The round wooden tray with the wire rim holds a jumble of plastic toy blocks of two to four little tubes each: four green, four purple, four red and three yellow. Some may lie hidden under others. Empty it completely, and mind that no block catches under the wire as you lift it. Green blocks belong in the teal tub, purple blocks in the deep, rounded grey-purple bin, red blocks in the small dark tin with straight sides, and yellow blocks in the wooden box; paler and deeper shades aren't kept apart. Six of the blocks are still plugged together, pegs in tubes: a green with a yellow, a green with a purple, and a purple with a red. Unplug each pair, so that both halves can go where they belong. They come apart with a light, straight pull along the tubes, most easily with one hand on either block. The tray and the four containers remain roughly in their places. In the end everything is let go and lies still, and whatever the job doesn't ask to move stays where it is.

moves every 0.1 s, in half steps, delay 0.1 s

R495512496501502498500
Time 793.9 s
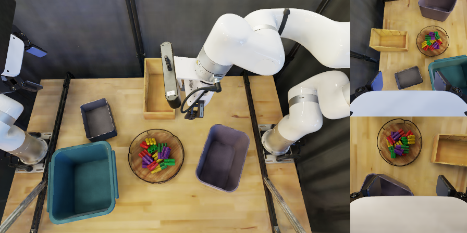C564 R506654334472596496511500401089e630605332 L414621340548586517496483598089e294620344

R490524493499504497500
R480556483498508493496
R469580478497514489495
R462610467497516482491
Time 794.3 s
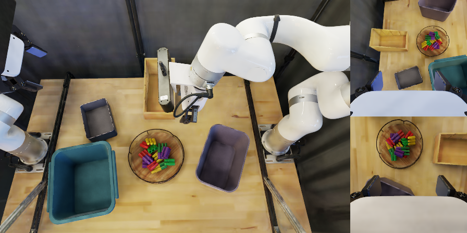C564 R502663331475597497504498400086e623604333 L414621340548586517496483598089e294620344

R454624465498518480494
R453634462500516481492
R453634462499516483494
R461634465499518483491
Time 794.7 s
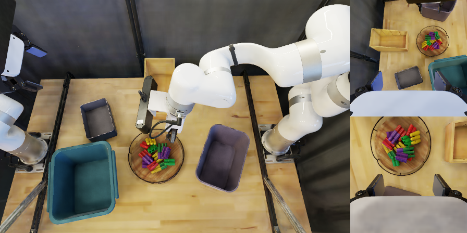C564 R491689325486599499488497401077e605603334 L414621340548586517496483598089e294620344

R466638468500518481494
R478622476499516483492
R486606485498516485495
R494572494499512489495
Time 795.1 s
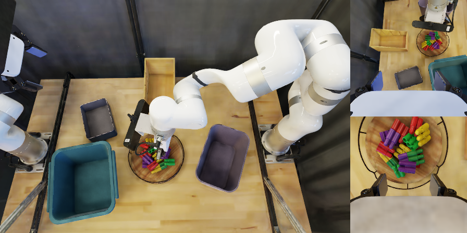C564 R486713320497600500474499403069e586606336 L414621340548586517496483598089e294620344

R499546497500506492500
R498518499
R498506499
hold
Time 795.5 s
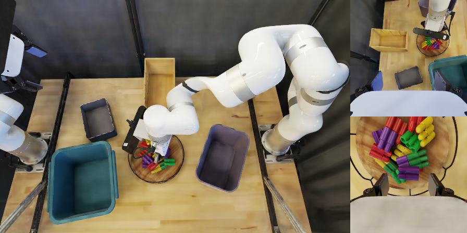C564 R486719320500600500472500404067e580608337 L414621340548586517496483598089e294620344

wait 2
R501506496
R504514493
R508518494
R505518497
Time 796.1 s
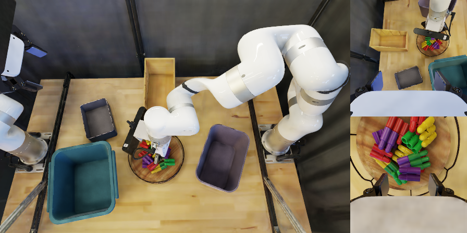C564 R486721319500600500472500404067e579609337 L414621340548586517496483598089e294620344

R503520499
R503522499
R502522501
R502520501
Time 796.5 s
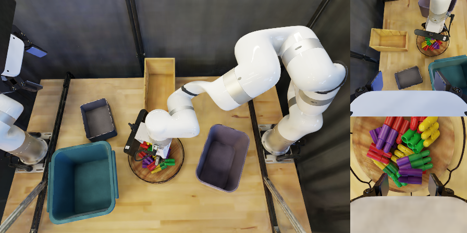C564 R486725319500600500472500404067e578609337 L414621340548586517496483598089e294620344

R502520501
R503520499
R502522501
R502522501
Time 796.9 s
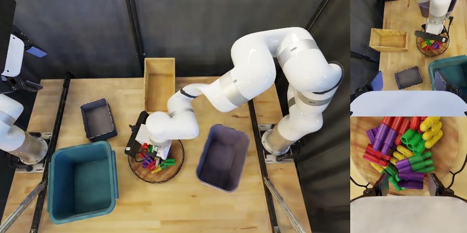C564 R486729319500600500472500404067e576610337 L414621340548586517496483598089e294620344

R502522501
R503514499
R502506501
hold
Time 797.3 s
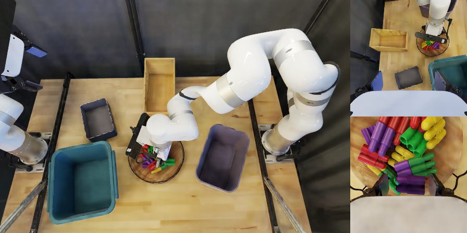C564 R486732319500600500472500404067e574611337 L414621340548586517496483598089e294620344

hold
hold
R500500500499500502460
R500500500499500502460
R504500501500500500460
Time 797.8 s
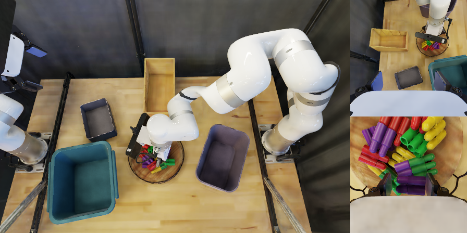C564 R486732319500600500472500404043e574611337 L414621340548586517496483598089e294620344

R500500500500500500460
R500500500500500500460
R500500500500500500460
R500486500
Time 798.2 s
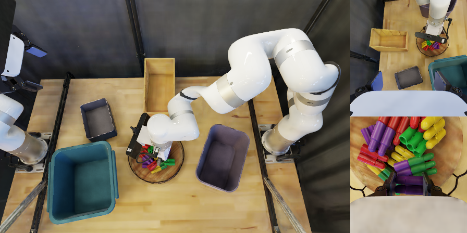C564 R486732319500600500472500404043e575611337 L414621340548586517496483598089e294620344

R500474500
R496448499
R497432497
R509418497
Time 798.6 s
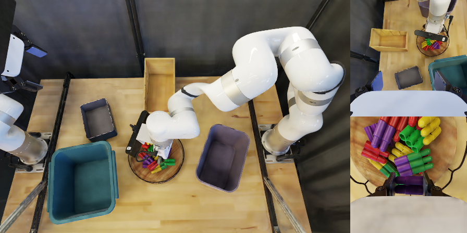C564 R487723319501600500472500404043e580609336 L414621340548586517496483598089e294620344

R527412494501502503490
R553428492501506503490
R571446487499506502490
R561470492
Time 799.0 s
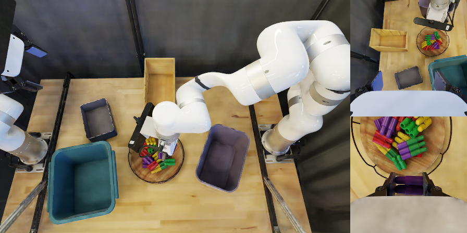C564 R497709317500600500468500405043e592604335 L414621340548586517496483598089e294620344

R537482495
R518492497
R504498499
hold
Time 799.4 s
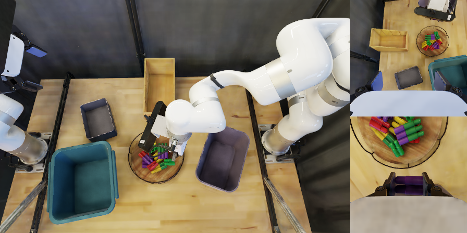C564 R502706316500600500468500405043e600603334 L414621340548586517496483598089e294620344

hold
R509492499
R516482497500502500490
R544478493
R571482489499502502490
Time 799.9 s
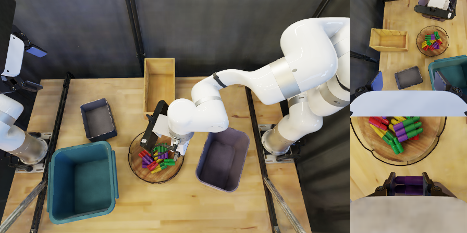C564 R506704316500600500467500406043e607603333 L414621340548586517496483598089e294620344

R603490486
R624496485502502501490
R620510485
R604520489502502501490
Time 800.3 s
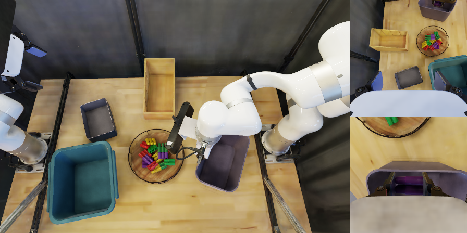C564 R528703312500600500466499406043e625604332 L414621340548586517496483598089e294620344

R566540496502504501490
R534552500
R518582502
R508602500501502498490
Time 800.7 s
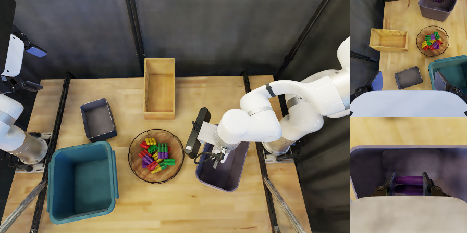C564 R536713311497600500464499407043e631606332 L414621340548586517496483598089e294620344

R514616502500502494490
R514620502500500494490
R514596502
R515574500502498494490
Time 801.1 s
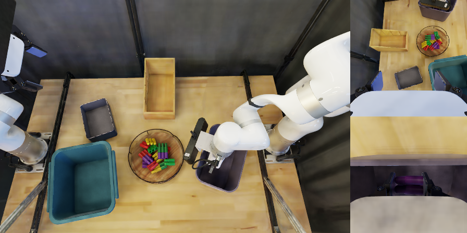C564 R537735311499600500463499407043e616603331 L414621340548586517496483598089e294620344

R507548498 L508510496
R509534499 L516518495
R504516499499500497518 L535542488498500506500
R504506501499500497518 L550560482496498507500
